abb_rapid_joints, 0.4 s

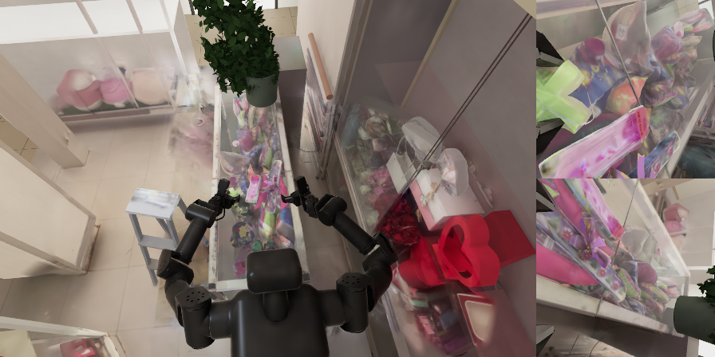R joints -38 -42 43 -102 -65 41 -20, 596 -135 100, 77 35 -53, 42 -91 1, 106. L joints -42 31 -43 -77 43 43 -5, 642 163 16, 66 -39 -64, -50 -86 0, 56. Camera -114 11 1312, 54 -3 -84, -9 -100 -3
T_ROB_R: MoveAbsJ [-37.6,-41.9,43.0,-102.3,-65.2,41.0,-20.4], vmax, fine, tool0;
T_ROB_R: g_MoveTo 106.5;
T_ROB_L: MoveAbsJ [-42.2,31.1,-42.6,-77.3,43.1,43.4,-4.9], vmax, fine, tool0;
T_ROB_L: g_MoveTo 55.8;

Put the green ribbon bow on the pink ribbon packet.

T_ROB_R: g_MoveTo 106.6;
T_ROB_L: MoveAbsJ [-42.3,31.1,-42.5,-77.1,43.0,43.3,-5.1], vmax, fine, tool0;
T_ROB_L: g_MoveTo 0.0;
